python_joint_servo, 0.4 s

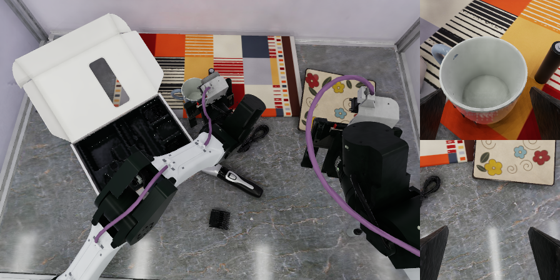R joints 24 69 63 -35 27 18, 325 -229 223, 80 -13 -59, -12 -99 5, 86. L joints -41 144 104 2 -75 -38, 519 59 47, 79 59 -16, 60 -80 0, 86. Camera 129 8 757, 35 2 -94, 4 -100 0
right.servo_j([0.422, 1.212, 1.104, -0.615, 0.474, 0.315])
right.gripper.move(0.086)
left.servo_j([-0.724, 2.515, 1.820, 0.030, -1.310, -0.655])
left.gripper.move(0.086)

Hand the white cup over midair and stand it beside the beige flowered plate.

left.servo_j([-0.710, 2.517, 1.794, 0.087, -1.280, -0.611])
